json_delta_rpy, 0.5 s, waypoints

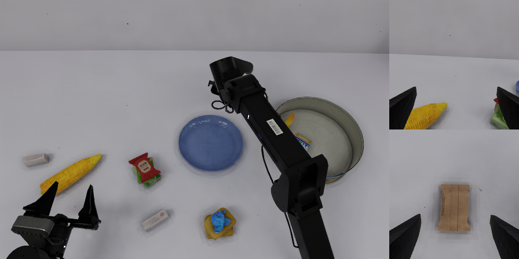R 588 -133 82, 65 -27 -71, -38 -93 1, 71. L 239 284 142, 99 -11 1, -11 -99 9, 88. Camera 16 -1 788, 52 1 -86, 2 -100 0

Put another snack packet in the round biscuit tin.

{"right": {"position": {"x": 33.6, "y": -12.8, "z": -67.0}, "rotation": {"roll": -0.2, "pitch": 0.5, "yaw": -1.4}, "grip": 0.82}, "left": {"position": {"x": 0.0, "y": -0.1, "z": 0.1}}}
